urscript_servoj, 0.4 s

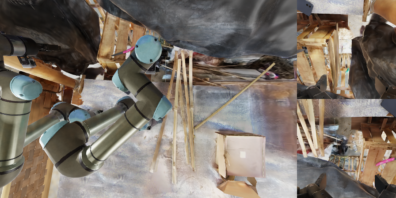R joints 45 -128 112 -97 -72 -41, 370 -272 413, 48 -2 -88, 0 100 -2, 88. L joints 73 -127 110 -103 -83 -15, 371 273 428, 50 0 -87, -2 100 -1, 87. Camera 36 -287 984, 15 4 -99, 6 -100 -3
servoj([0.7805, -2.2285, 1.9501, -1.6845, -1.2494, -0.7211]) # right
rq_move(0) # right
servoj([1.2759, -2.2187, 1.9191, -1.7895, -1.4402, -0.2660]) # left
rq_move(1) # left

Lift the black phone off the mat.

servoj([0.9484, -2.2697, 2.0910, -1.7321, -1.3282, -0.7653]) # right
